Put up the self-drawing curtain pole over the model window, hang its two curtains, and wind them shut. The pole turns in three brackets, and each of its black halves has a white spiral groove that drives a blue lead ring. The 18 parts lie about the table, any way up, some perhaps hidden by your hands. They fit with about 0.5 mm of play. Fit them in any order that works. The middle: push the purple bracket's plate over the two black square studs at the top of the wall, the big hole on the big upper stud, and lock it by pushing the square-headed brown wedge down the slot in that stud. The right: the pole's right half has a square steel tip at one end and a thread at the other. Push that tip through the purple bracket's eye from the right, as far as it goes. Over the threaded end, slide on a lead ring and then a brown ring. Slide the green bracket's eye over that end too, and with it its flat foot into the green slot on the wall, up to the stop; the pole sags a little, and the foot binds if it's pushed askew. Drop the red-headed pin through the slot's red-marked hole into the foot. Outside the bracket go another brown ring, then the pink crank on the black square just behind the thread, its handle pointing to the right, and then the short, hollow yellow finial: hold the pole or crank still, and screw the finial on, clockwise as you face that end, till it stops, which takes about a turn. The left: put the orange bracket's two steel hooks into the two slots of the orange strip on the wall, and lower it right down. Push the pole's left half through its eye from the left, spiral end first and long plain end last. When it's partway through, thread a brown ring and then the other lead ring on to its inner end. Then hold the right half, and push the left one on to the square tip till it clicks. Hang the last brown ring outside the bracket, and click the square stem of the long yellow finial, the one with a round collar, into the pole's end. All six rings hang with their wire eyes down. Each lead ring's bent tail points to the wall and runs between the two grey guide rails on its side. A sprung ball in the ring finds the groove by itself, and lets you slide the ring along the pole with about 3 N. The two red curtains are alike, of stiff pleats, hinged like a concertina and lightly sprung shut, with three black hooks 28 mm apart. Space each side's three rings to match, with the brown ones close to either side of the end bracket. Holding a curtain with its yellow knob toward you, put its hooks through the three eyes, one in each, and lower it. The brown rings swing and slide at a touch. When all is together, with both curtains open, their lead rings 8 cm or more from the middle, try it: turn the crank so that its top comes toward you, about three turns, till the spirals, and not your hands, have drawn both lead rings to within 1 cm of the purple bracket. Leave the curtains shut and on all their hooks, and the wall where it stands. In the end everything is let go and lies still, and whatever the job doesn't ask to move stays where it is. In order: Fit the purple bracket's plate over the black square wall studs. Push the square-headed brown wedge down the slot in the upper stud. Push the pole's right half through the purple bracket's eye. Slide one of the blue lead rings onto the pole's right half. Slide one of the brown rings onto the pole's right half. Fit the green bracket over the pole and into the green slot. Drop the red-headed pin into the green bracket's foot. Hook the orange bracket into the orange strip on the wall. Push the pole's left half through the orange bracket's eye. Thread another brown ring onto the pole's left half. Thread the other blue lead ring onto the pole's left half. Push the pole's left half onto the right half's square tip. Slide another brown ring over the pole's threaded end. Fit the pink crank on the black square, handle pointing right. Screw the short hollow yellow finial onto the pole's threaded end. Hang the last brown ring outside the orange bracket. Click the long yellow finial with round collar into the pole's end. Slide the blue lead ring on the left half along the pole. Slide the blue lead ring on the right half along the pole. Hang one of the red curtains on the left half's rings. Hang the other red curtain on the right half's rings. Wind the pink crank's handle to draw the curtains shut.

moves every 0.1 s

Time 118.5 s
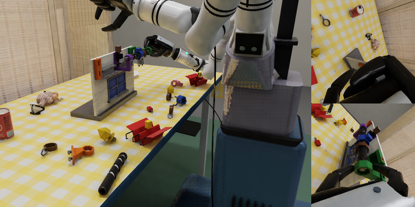C521 R493544538443521421437427526032e578525538 L464508432444573539454433558031e529473346

R499500502
R499500501
hold
hold
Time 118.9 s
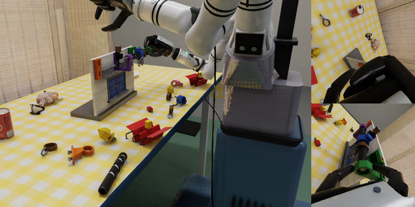C521 R492544538443521421437427526032e577525537 L464508432444573539454433558031e529473346

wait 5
R500500498502501499490
R499500496505501499490
R499499495504501498490
R498500496502500500490e498505488
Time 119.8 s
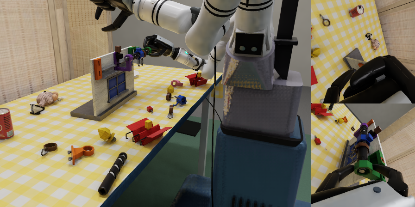C521 R492544537443524422437426523032e577526534 L464508432444573539454433558031e529473346

R499501498
hold
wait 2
R501500501
R502499503
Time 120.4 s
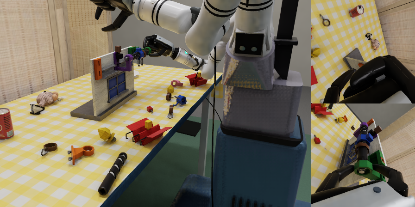C521 R492544537442524422437426523032e577527533 L464508432444573539454433558031e529473346

R502499505500500499490
R502500505
R502501503
R501501502
